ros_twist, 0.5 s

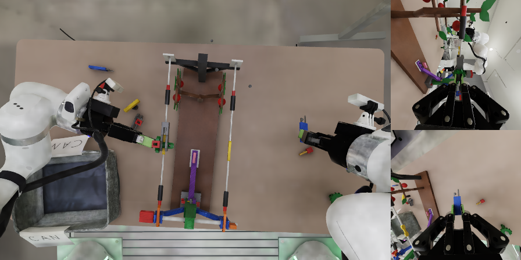R 453 -283 165, 24 27 -93, -20 -93 -32, 21. L 441 119 208, -35 -93 3, 0 4 100, 10. Camera 455 -8 852, 2 2 -100, -1 -100 -2

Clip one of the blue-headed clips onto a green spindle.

right_twist: {linear: {x: -0.006, y: 0.110, z: 0.121}, angular: {x: 0.36, y: 0.40, z: -0.45}}
right_gripper: {position: 0.000}
left_twist: {linear: {x: 0.000, y: 0.000, z: 0.000}, angular: {x: 0.00, y: 0.00, z: 0.00}}
left_gripper: {position: 0.000}
